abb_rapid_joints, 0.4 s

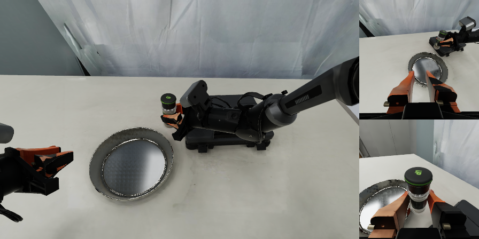R joints 24 114 -48 -48 -51 22, 362 19 125, 44 84 -32, 89 -46 1, 41. L joints -18 31 -10 -2 15 -4, 184 224 180, 77 -34 -54, -35 -93 10, 28. Camera -6 -19 485, 69 2 -72, 2 -100 -1
T_ROB_R: MoveAbsJ [24.2,114.0,-47.8,-47.7,-50.7,22.1], vmax, fine, tool0;
T_ROB_R: g_MoveTo 40.9;
T_ROB_L: MoveAbsJ [-17.7,30.7,-10.2,-1.8,15.5,-3.9], vmax, fine, tool0;
T_ROB_L: g_MoveTo 27.9;

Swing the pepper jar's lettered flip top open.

T_ROB_R: MoveAbsJ [31.0,118.4,-50.0,-46.5,-51.6,20.3], vmax, fine, tool0;
T_ROB_R: g_MoveTo 0.0;
T_ROB_L: MoveAbsJ [-25.6,42.0,-14.1,4.9,16.0,-16.7], vmax, fine, tool0;
T_ROB_L: g_MoveTo 5.3;
